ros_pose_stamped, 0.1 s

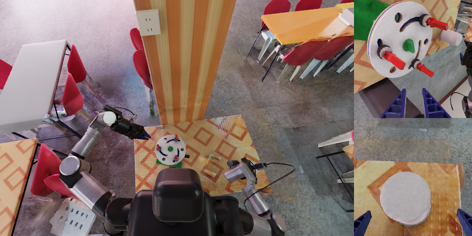R 247 -525 188, 21 -68 -70, -97 -25 -4, 102. L 401 162 396, -5 -68 -73, 17 -73 66, 22. Camera 37 -32 1314, 48 2 -88, 0 -100 -2
right_pose: {position: {x: 0.2470, y: -0.5245, z: 0.1878}, orientation: {x: 0.724, y: -0.573, z: 0.316, w: 0.219}}
right_gripper: {position: 0.1023}
left_pose: {position: {x: 0.4013, y: 0.1616, z: 0.3956}, orientation: {x: 0.929, y: 0.072, z: -0.056, w: 0.360}}
left_gripper: {position: 0.0218}

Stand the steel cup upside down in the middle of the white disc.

right_pose: {position: {x: 0.2480, y: -0.5309, z: 0.1912}, orientation: {x: 0.718, y: -0.599, z: 0.286, w: 0.208}}
right_gripper: {position: 0.1034}
left_gripper: {position: 0.0224}
